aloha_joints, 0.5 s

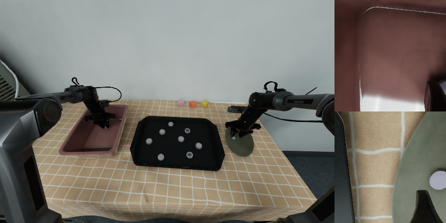R joints -6 108 -67 0 49 0, 354 -332 45, 6 -1 -100, -9 -100 0, 35. L joints 9 126 -93 -1 59 0, 438 346 20, 5 0 -100, 11 -99 0, 19. Camera -2 13 534, 73 -1 -68, -1 -100 0
[0.154, 2.194, -1.617, -0.019, 1.021, -0.003, 0.19, -0.096, 1.883, -1.168, 0.005, 0.863, 0.008, 0.35]

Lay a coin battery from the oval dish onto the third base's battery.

[0.153, 2.194, -1.617, -0.019, 1.021, -0.003, 0.21, -0.096, 1.883, -1.168, 0.005, 0.863, 0.008, 0.35]
